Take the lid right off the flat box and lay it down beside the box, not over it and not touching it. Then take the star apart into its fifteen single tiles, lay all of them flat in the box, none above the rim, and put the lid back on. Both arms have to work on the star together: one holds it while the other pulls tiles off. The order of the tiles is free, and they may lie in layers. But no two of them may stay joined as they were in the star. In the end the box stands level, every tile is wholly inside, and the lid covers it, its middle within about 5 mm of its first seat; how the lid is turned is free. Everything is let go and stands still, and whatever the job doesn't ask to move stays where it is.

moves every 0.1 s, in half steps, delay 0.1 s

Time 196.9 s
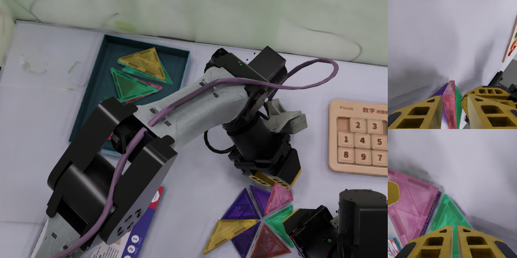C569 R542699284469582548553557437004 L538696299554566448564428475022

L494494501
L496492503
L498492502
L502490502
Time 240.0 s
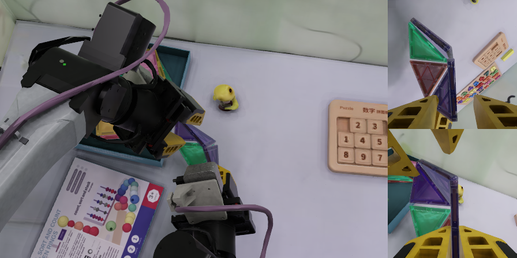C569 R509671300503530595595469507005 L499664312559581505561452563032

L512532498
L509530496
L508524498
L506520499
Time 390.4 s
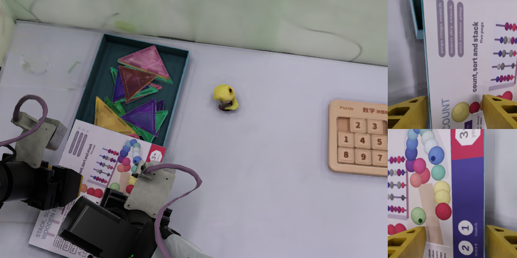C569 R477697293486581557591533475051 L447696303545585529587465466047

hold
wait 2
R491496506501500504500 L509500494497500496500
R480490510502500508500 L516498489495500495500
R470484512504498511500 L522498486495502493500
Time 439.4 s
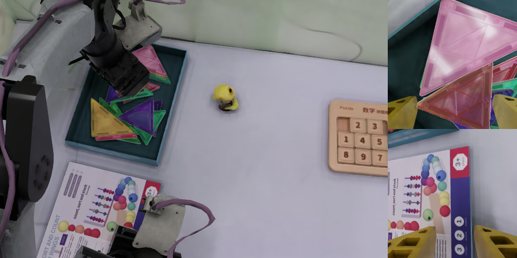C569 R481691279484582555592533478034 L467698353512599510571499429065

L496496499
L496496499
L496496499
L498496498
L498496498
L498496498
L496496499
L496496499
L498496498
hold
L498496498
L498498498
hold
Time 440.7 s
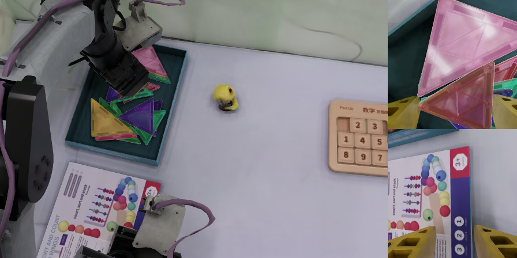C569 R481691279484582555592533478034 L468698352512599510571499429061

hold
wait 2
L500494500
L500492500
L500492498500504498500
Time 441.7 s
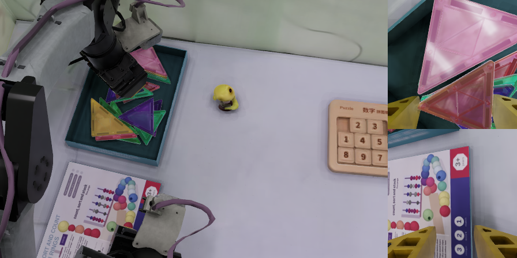C569 R481691279484582555592533478034 L467698352511599510567500426061

L509492484501534496500
L509494486501530494500
L510496490501524494500
L512496498501516494500
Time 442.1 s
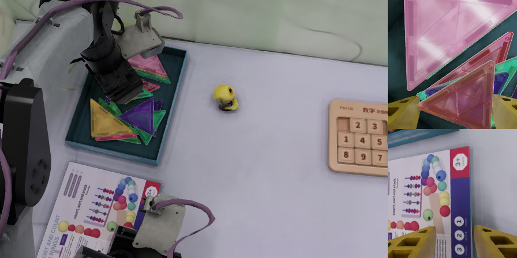C569 R481691279484582555592533478034 L466698350510599508555501416061

L512498498500510492500
L512498500498506492500
L512498500498504492500
L512498500498502492500
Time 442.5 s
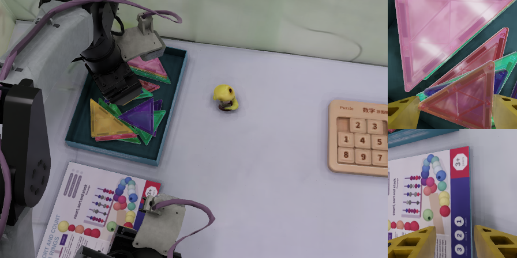C569 R481691279484582555592533478034 L466698349511599508552501415061

L512498500498502492500
L512498500498502492500
L513498502500500492500
L511498502501500494500
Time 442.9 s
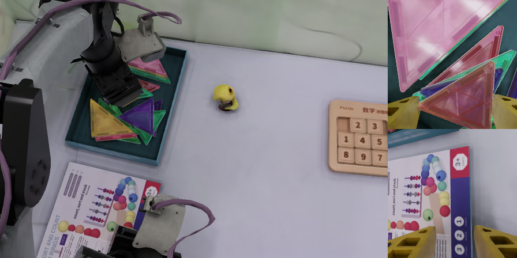C569 R481691279484582555592533478034 L467698348511599506551499414061

L507498507
L503498507
L503498507
L502498508
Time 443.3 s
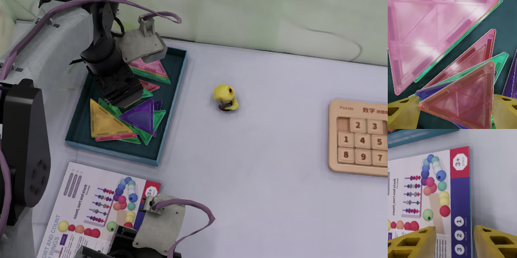C569 R481691279484582555592533478034 L468698348514599505551498414061

L499498506
L499498506
L499498504
hold
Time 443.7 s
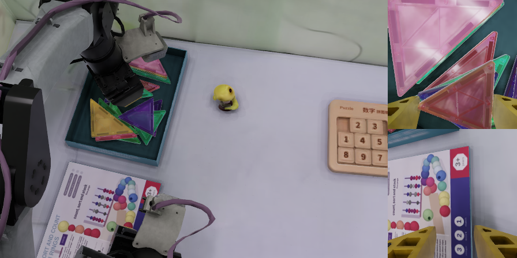C569 R481691279484582555592533478034 L468698348514599506551498414061

hold
L498500502500500500506
L500500502500500500506
hold
hold
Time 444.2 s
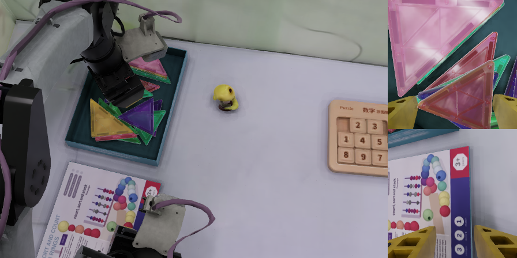C569 R481691279484582555592533478034 L468698349514599506551498414067

L500494502
L500490500
L500480498
L497474494
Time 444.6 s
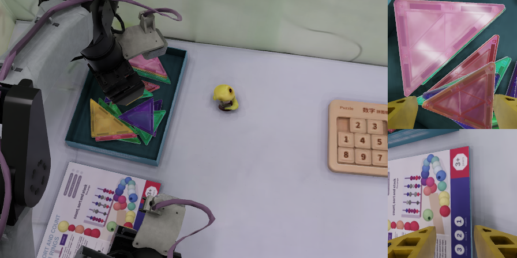C569 R481691279484582555592533478034 L468697350514599507551499414067

L496464491498490500493
L495460487498480500493
L489452476498466500500
L486440470500456502500
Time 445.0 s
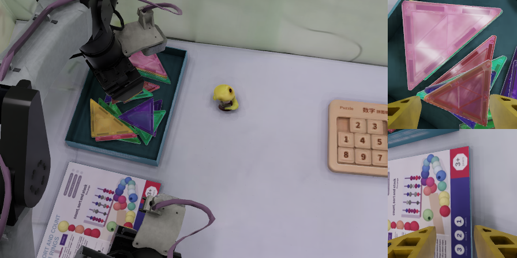C569 R481691279484582555592533478034 L468694349514599507556498417060

L480438459500450502500
L476448448498448502500
L470464441497446505500
L470472443497448505500
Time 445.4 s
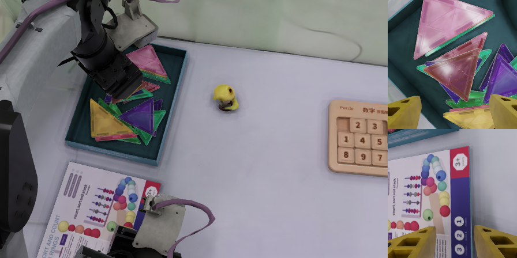C569 R481691279484582555592533478034 L466685344513598511573498432060

L475480458497460505500
L477480468499464504500
L478482472499468504500
L477484466499470504500
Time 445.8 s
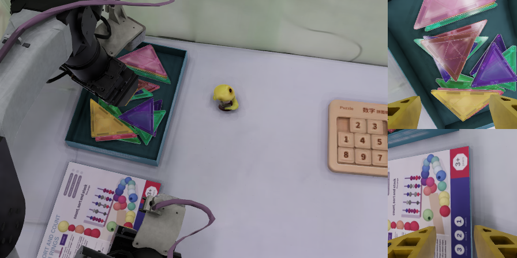C569 R481691279484582555592533478034 L464683339511599512584497446060

L478482470499472506500
L479486476499478506500
L479484474499476506500
L477484466499472506500
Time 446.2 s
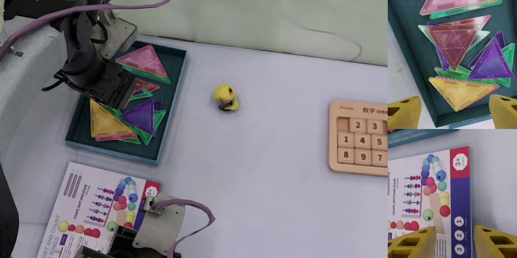C569 R481691279484582555592533478034 L463681337510599513589498454060

L477486468499476504500
L481486477499484504500
L485492487499490504500
L485498487499492506500
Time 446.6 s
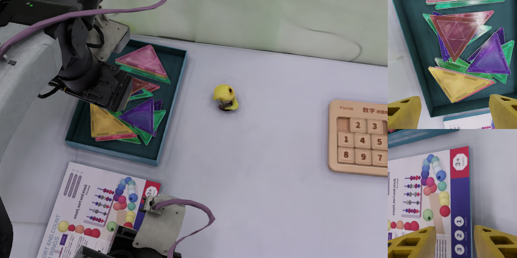C569 R481691279484582555592533478034 L462679334509599514592497462060

L486498489499494506500
L486498489499496506500
L488496490
L493496493
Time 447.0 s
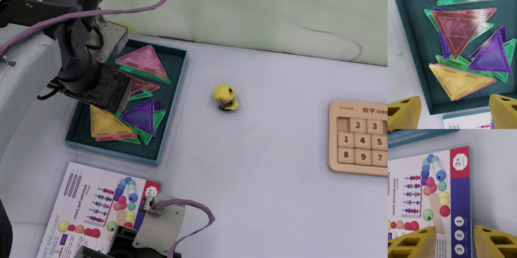C569 R481691279484582555592533478034 L461679333507599513593498463060

L495498495
hold
hold
hold
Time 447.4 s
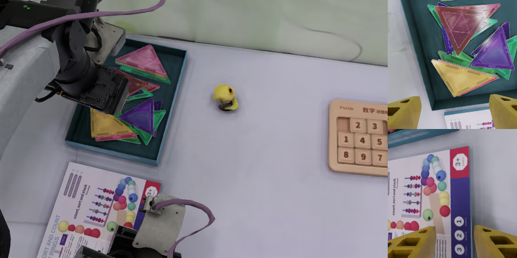C569 R481691279484582555592533478034 L460679333506599514593499464060

hold
hold
L490502492501498496474
L478506482503496493474
L461508465506494487487
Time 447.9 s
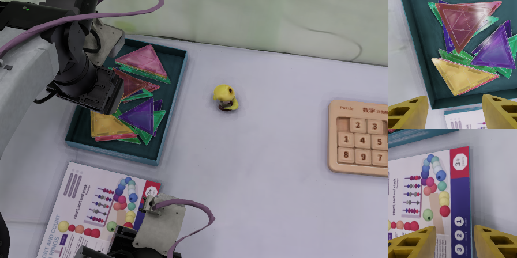C569 R481691279484582555592533478034 L459679331506599513594499465041

L455508456511496482500
L474504472513500481500
L482502471514502479500
L486504468516502477500
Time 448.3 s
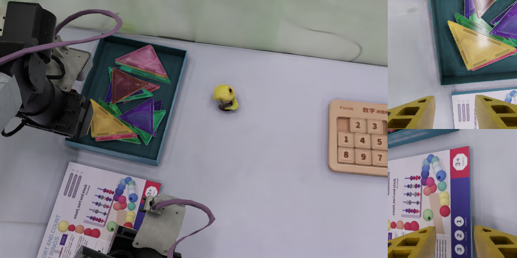C569 R481691279484582555592533478034 L450681322510598515596495472035

L476510450513502475500
L476508441515500475500
L485506442517502474500
L490508439517504472500
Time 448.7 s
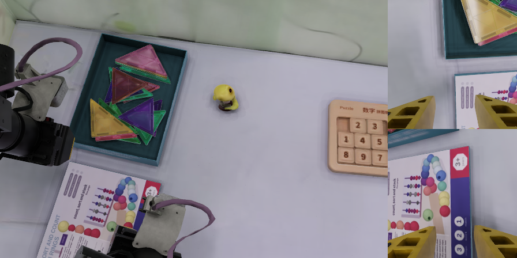C569 R481691279484582555592533478034 L444683311518596520597487477035

L499504464514506479500
L505506462514506479500
L510508455514506477500
L507510444512504477500
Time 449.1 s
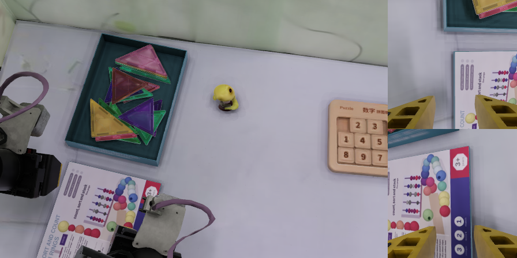C569 R481691279484582555592533478034 L440685300526593526596478481035

L509504464511506482500
L517506472509510482500
L519510474507510482500
L519512470507508482500
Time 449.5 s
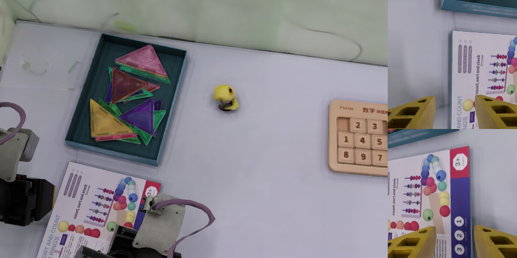C569 R481691279484582555592533478034 L439686294530590530595474482035

L517508474507508484500
L517504480508508486500
L516506489506508487500
L517508491506506487500
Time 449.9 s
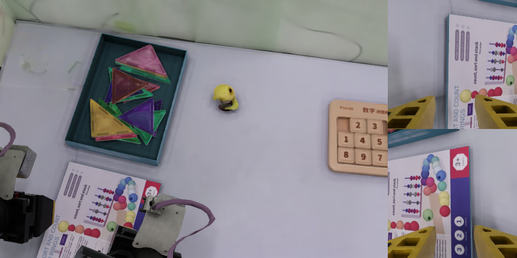C569 R481691279484582555592533478034 L440689288534588532594470482035

L517512493506506487500
L515512495506506489500
L515508501508506490500
L512500508509506492500
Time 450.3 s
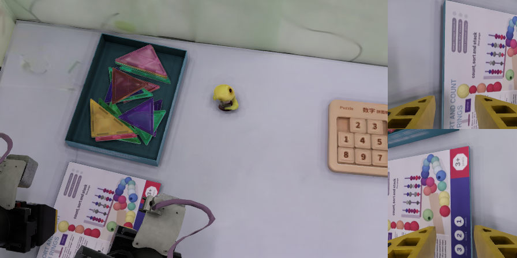C569 R481691279484582555592533478034 L441691286537588531593467483035

L510496510509506492500
L508494511509506494500
L508496511507506495500
L510496510507506495500
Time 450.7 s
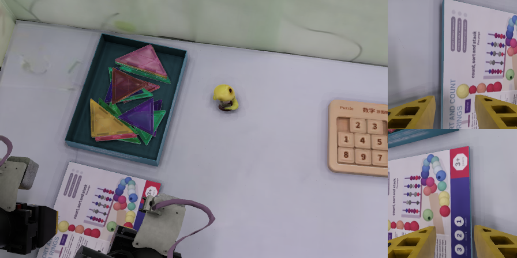C569 R481691279484582555592533478034 L441691286537587532593467482035

L508496509505506495500
L507498505503504495500
L504500501
hold
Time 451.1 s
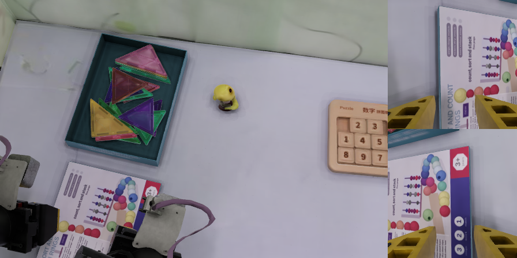C569 R481691279484582555592533478034 L442691287540585534591465479035

hold
hold
hold
R500516498 L498514498
R499528496 L498524498
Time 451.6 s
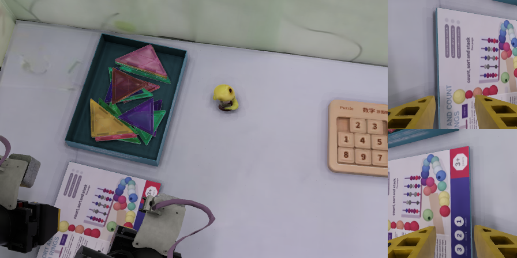C569 R481691279484582555592533478034 L442691287540585534591465479035

R501538494 L498530498
R499536496 L496526503
R496528499 L495522507
R492520502 L495518507
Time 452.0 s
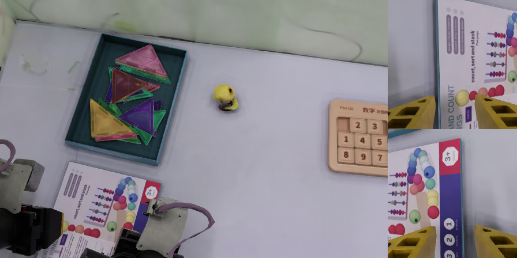C569 R482696278486583555592531478034 L442695286541585532591464479035

R492518502 L497518505
R494518501 L497516505
R494516501 L498514502
R494514501 L500512502
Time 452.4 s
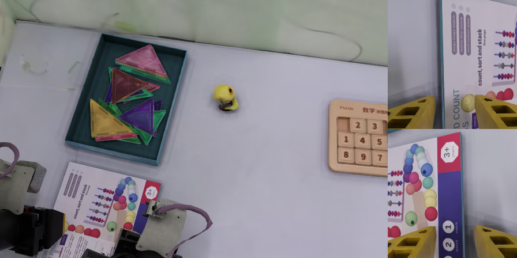C569 R481699278485582555592532478034 L442698287541585533591465479035

R492512500 L504510501
R494510499 L504506501
R496506499 L502504502
R496504499
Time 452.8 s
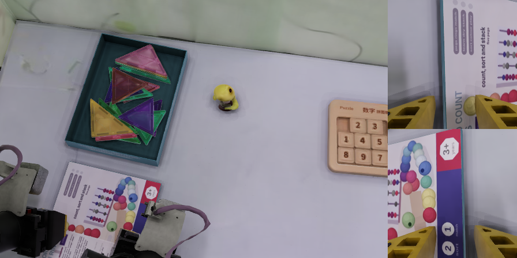C569 R481700279485582555592532477034 L442700287540585534591465478035

R496502499
R496502499
R498502498
hold
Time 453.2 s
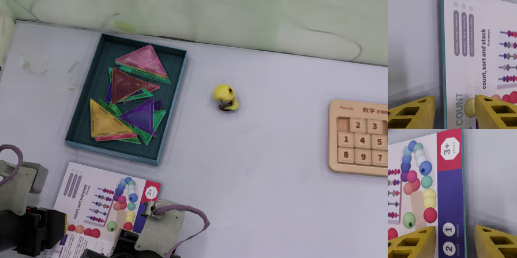C569 R480700279485582555592532477034 L442700287540585534591465478035

hold
hold
hold
hold
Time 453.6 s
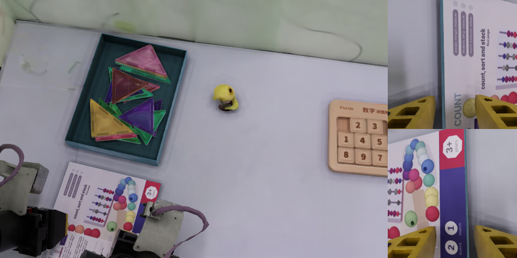C569 R480700278484582555592533478034 L443700287541585534591465479035

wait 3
R494500501 L504500497
R488502502 L509502496
R488500502 L509502496
R488500502 L504502497
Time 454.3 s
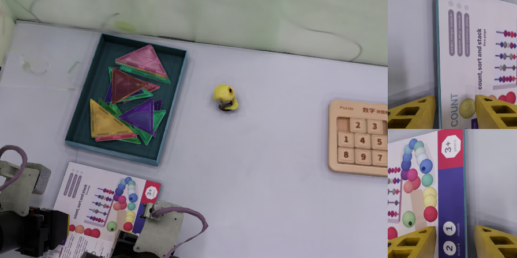C569 R480700279485581556592532478034 L444700286541585534591465478035

R492500502
R492500500
R492500500
R492500500
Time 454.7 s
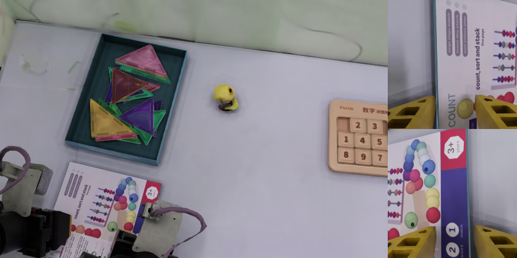C569 R480700279485581557592532478034 L444700286541585534591465479035

R492500500
R496500499
hold
hold
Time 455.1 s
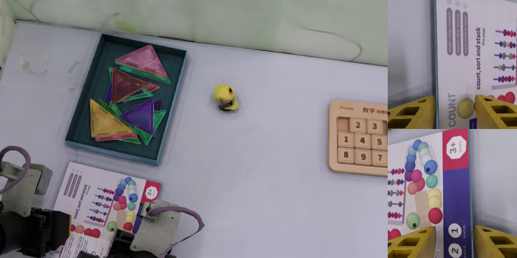C569 R479700279485581557592533478034 L444700286540585534591465479035

R497500496
R497500496
hold
hold
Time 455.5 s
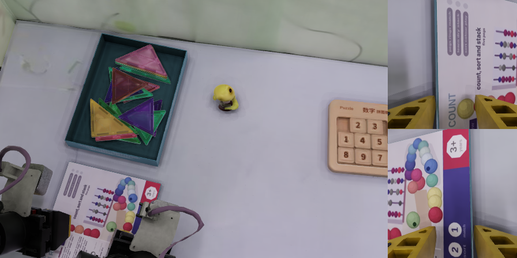C569 R479700279485582556592533478034 L444700286540585534592466479035

hold
R488496500501498504500 L509500494497500496500
R476490503502498508500 L516500489497502493500
R466484505503498514500 L521500484494502489500
R456478506504498520500 L528500478493504485500
R455472509504498520500 L527494481493504487500
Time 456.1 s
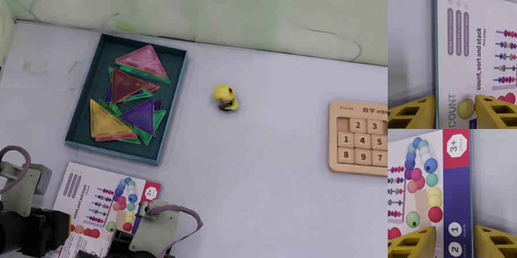C569 R479700279485582555592532478034 L444700286540585534592465480035

R455466509504498520500 L524490485493504487500
R453454509504498520500 L524478487493502487500
R454442513506498519500 L524470487493504487500
R454420515508500521500 L524446487493504487500
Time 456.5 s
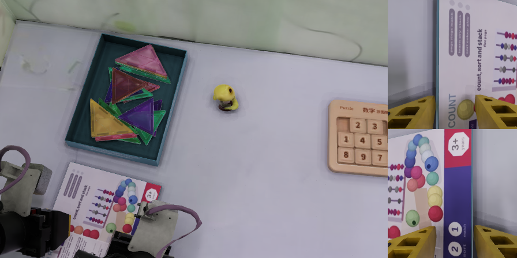C569 R478700278485583553593531478034 L444699287540585534592466480035

R458400514510500520500 L524428485493504487500
R465388531512500522500 L530426496493504487500
R475384548512500522500 L538434505491504485500
R480400565512500520500 L541452521489504484500
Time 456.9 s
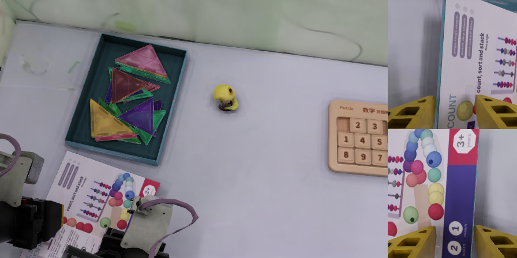C569 R477693278485584552592531478034 L443689290539585537592468477035

R480410575512498518500 L538462529485500485500
R475432582514494518500 L535476542485500487500
R470448587516492519500 L535486552489500488500
R468454596516492521500 L535492563492498489500
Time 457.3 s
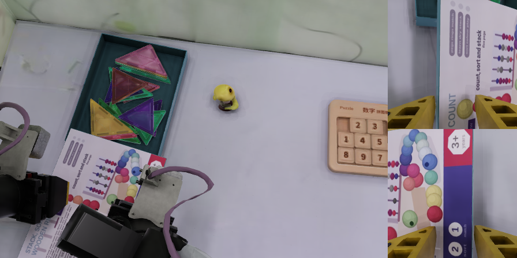C569 R481687288487585551592529475034 L447684297541585533591465477035

R465456603518490521500 L533490573496498491500
R460454610518490521500 L531488584498498490500
R459452612521488522500 L532486590502500491500
R461452612520488520500 L532486592502500491500
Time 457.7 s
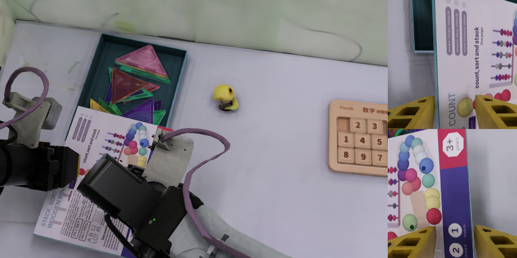C569 R484688301488585550592529474034 L450685308542586530591463479035

R463454611520488520500 L534486591502502491500
R463454611520488519500 L536486593502502491500
R463456611520488519500 L536486591502502491500
R466456607520488519500 L537488586503502493500
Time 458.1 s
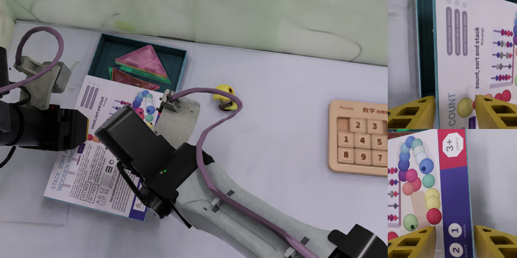C569 R487687316487585551592530474034 L452685323541586531591464479035

R465456603520486517500 L538488582502504491500
R466458596518486517500 L540490578500504492500
R465458592518486517500 L539490574500504492500
R465462580517486515500 L539494564500504492500
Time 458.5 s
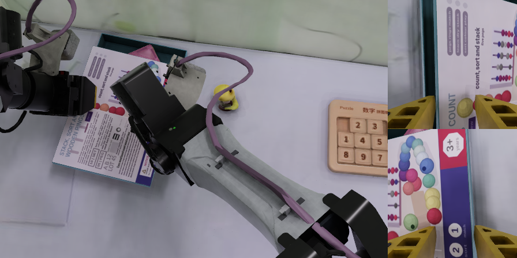C569 R489687331486584552592531474034 L454685338541586532591464480035

R467464574517486513500 L541496553498506492500
R464468558515488513500 L538498539498506492500
R463468548515488513500 L536498528498506492500
R465474529515488513500 L538502505498506492500
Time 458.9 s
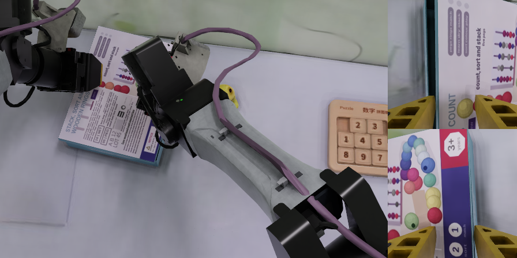C569 R490687338485584553592532475034 L455685346540585533591465480035

R469478516515488513500 L539506492498506490500
R468484514515490513500 L539514490498508490500
R466492515515490513500 L537522489498508490500
R465492517515490515500 L533522492498508490500
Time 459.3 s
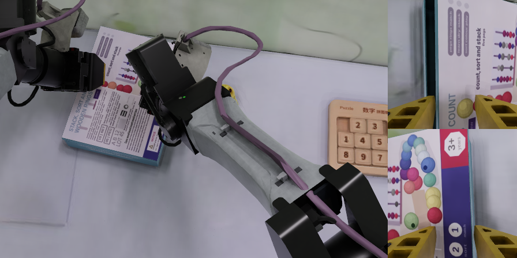C569 R491689338485584552592531476034 L456687346540586532591465480035

R463494519517492515500 L532524496498508490500
R465498519515492513500 L530524496498508492500
R467500519514494511500 L526526497498506492500
R471500518514494509500 L522522498499506494500
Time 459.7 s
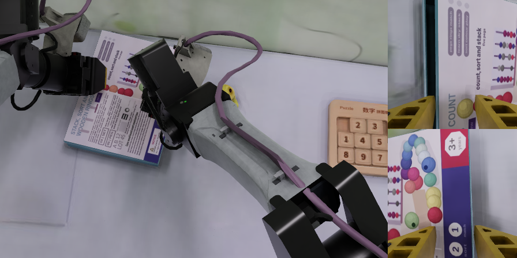C569 R491692338485584552592531477034 L456690345540586533591465480035

R475498517514496509500 L516518501501504496500
R481498516511496506500 L513516502
R485500515511498504500 L506516501500502498500
R487502515509498502500 L502516502
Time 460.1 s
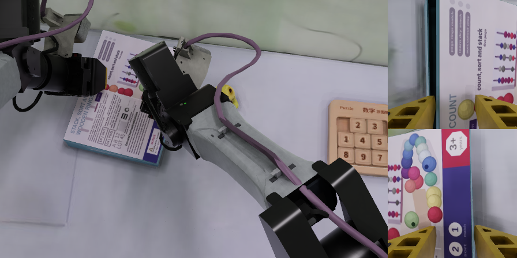C569 R491693339484584552592532477034 L456691347540585535592466480035

R489502514508500500500 L499516504498502498500
R491500514508500500500 L497514507498500500500
R492496512508500498500 L499510506
R492492514508500500500 L502504508
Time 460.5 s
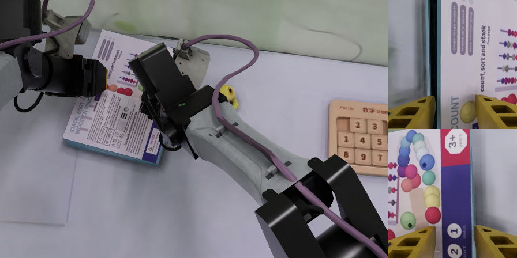C569 R490694339484584552592532477034 L456692346539586534592466480035

R492490512508500500500 L500502508
R492490514508500500500 L500502508
R492490514508500500500 L500502508
R492492512508500498500 L500502508
R494492511508500498500 L500502508
R496492509506500499500 L500500508
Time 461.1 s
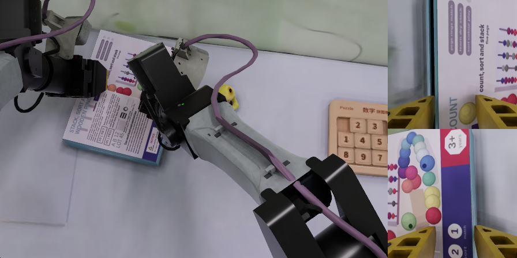C569 R490694339484583553592532477034 L456693346539586533592465481035

R495492507 L502496508
R495492507 L500494508
R495492507 L501496506
R497494505 L501496504
